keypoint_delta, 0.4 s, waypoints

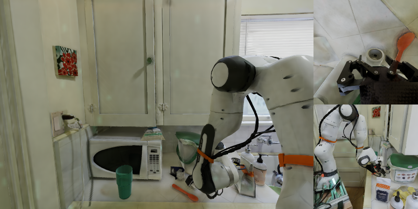R 215 528 669, -11 87 47, -87 15 -47, 88. Camera 552, 0 11 99, 100 1 0

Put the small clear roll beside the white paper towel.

R499499499455508475549492525
